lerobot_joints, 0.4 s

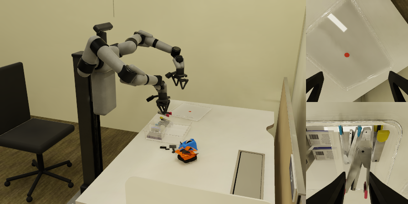R joints -60 10 -84 -93 -41 -7 -72, 346 128 103, 11 1 -99, -1 100 0, 31. L joints -18 97 -19 -110 -16 -41 -64, 362 413 196, 0 0 -100, -71 70 0, 89. Camera 943 -1638 850, -34 88 -34, 93 36 0
{"right_j1.pos": -59.6, "right_j2.pos": 9.8, "right_j3.pos": -84.2, "right_j4.pos": -93.0, "right_j5.pos": -41.3, "right_j6.pos": -7.1, "right_j7.pos": -71.9, "right_grip.pos": 35, "left_j1.pos": -18.3, "left_j2.pos": 97.1, "left_j3.pos": -18.6, "left_j4.pos": -109.6, "left_j5.pos": -16.3, "left_j6.pos": -41.0, "left_j7.pos": -64.5, "left_grip.pos": 99}

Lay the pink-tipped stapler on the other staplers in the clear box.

{"right_j1.pos": -58.9, "right_j2.pos": 9.2, "right_j3.pos": -84.7, "right_j4.pos": -92.1, "right_j5.pos": -42.5, "right_j6.pos": -7.1, "right_j7.pos": -70.9, "right_grip.pos": 23, "left_j1.pos": -18.3, "left_j2.pos": 97.1, "left_j3.pos": -18.6, "left_j4.pos": -109.6, "left_j5.pos": -16.3, "left_j6.pos": -41.0, "left_j7.pos": -64.5, "left_grip.pos": 99}
